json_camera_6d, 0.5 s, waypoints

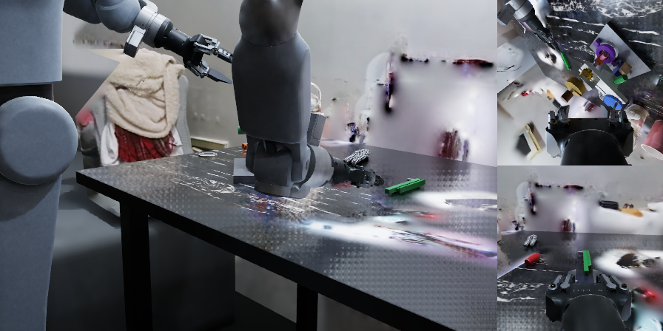R 247 28 1093, 69 13 71, 69 14 -71, 35. L -35 -212 1265, 88 47 12, -35 45 82, 66. Camera 304, 0 -98 -22
{"right": {"position": [0.247, 0.028, 1.093], "rotation": [0.197, -0.980, -0.007, 0.692, 0.144, -0.707], "gripper": 0.035}, "left": {"position": [-0.035, -0.212, 1.265], "rotation": [-0.332, 0.761, -0.558, -0.352, 0.448, 0.821], "gripper": 0.066}}

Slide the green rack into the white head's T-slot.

{"right": {"position": [0.262, 0.046, 1.096], "rotation": [0.179, -0.983, -0.033, 0.687, 0.149, -0.711], "gripper": 0.035}, "left": {"position": [-0.035, -0.212, 1.265], "rotation": [-0.332, 0.761, -0.557, -0.353, 0.448, 0.822], "gripper": 0.066}}
